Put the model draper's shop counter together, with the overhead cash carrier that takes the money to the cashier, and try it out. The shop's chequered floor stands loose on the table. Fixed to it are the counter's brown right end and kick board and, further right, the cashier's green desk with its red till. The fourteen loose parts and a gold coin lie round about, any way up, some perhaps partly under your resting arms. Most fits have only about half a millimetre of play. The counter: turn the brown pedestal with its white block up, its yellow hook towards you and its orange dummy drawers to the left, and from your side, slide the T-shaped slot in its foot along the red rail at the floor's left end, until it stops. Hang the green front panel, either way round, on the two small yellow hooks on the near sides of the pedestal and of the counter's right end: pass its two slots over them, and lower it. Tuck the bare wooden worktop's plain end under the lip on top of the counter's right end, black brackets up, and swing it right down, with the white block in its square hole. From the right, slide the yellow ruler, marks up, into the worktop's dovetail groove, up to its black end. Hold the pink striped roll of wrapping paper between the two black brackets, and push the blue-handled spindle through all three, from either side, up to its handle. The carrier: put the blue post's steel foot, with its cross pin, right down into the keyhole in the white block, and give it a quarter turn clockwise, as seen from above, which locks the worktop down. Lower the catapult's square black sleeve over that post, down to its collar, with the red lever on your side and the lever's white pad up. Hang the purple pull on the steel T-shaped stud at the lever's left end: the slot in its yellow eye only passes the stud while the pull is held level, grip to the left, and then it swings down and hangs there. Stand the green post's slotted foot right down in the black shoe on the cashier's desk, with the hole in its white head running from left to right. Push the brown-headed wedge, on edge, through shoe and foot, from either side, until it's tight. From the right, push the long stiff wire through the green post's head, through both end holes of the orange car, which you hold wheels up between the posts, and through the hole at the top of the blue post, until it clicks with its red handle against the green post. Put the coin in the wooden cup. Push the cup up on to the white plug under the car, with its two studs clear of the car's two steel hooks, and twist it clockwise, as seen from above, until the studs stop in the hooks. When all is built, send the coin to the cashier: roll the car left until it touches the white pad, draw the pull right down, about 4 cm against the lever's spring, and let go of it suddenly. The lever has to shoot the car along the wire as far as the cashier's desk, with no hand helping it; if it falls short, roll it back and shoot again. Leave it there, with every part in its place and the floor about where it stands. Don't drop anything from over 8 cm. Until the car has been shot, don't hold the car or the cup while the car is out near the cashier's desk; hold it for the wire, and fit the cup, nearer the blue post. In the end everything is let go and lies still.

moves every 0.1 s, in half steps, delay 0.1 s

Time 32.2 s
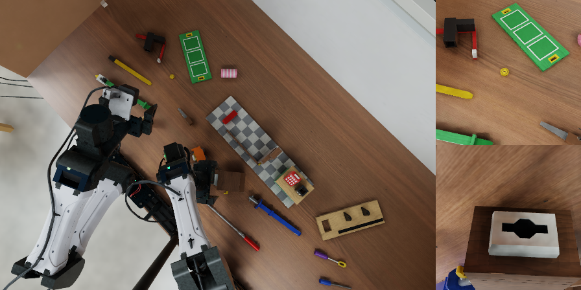C584 R496716244554584493509502600087 L441673301527559576594502465093

R479474509508502507500
R479478509508502507500
R480478507508502507500
R480478507508500507500
R483482507506500506500
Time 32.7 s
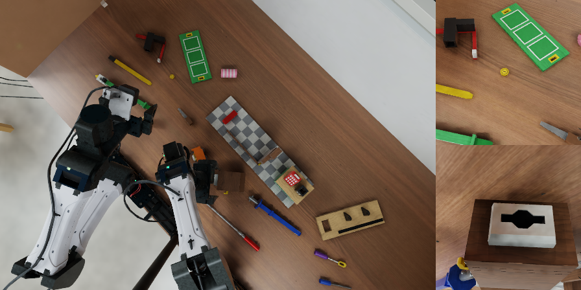C584 R496714244553584493510502599087 L441673301527559576594502465093

R487484502504500505500
R492486502
R496490503
R499492502
hold
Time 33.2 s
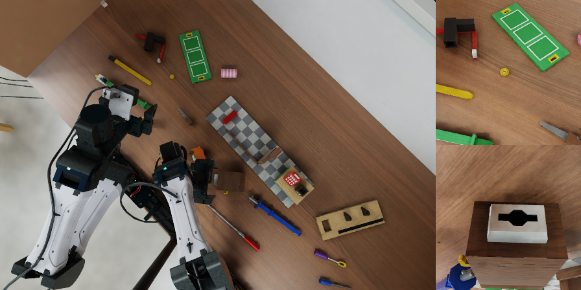C584 R494712245552585495510500599087 L441673301527559576594502465093

hold
hold
hold
R532542495493500496500
R562582490486498492500
R569594482484498491500
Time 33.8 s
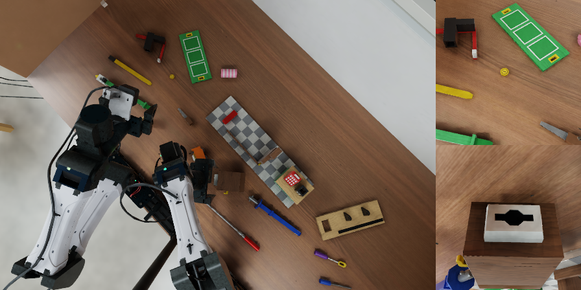C584 R494714245551586496510498599087 L441673301527559576594502465093

R571588474481500492500
R542562486489500494500
R518540496497498496500
R512532495
R517530486492498493500
